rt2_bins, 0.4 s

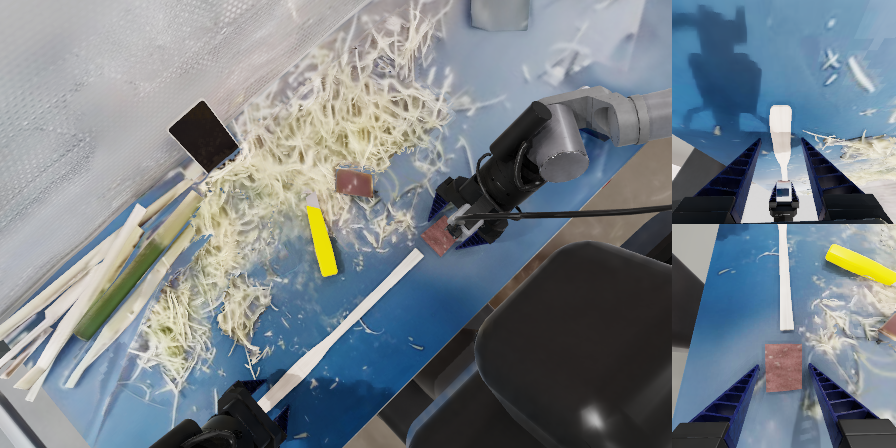R 207 -153 13, 1 61 -79, 100 0 1, 72. L 211 282 14, 0 -38 -93, 100 -1 0, 58. Camera 231 95 979, 13 -11 -98, -69 -72 -1

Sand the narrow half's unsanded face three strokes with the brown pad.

0 129 127 133 128 128 128 76 128 121 137 128 128 128 107
